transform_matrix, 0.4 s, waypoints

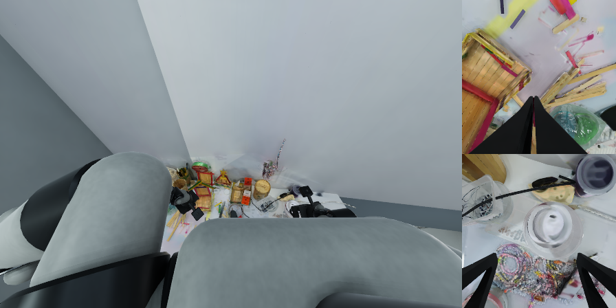R 304 -278 145, 44 8 -89, 17 -98 0, 89. L 337 272 97, 3 2 -100, -72 69 -1, 2. Base. Camera 65 59 788, 69 0 -72, 0 -100 0
right matrix: 0.880 0.173 0.443 0.304 0.155 -0.985 0.078 -0.278 0.449 0.000 -0.893 0.145; gripper: 0.089
left matrix: -0.694 -0.720 0.027 0.337 -0.720 0.694 0.016 0.272 -0.030 -0.009 -1.000 0.097; gripper: 0.002
base: 0.000 0.000 0.000

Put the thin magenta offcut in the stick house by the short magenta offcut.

right matrix: 0.880 0.174 0.443 0.304 0.155 -0.985 0.078 -0.278 0.450 0.000 -0.893 0.145
left matrix: -0.401 -0.913 0.070 0.367 -0.915 0.403 0.013 0.236 -0.040 -0.059 -0.997 0.079; gripper: 0.000
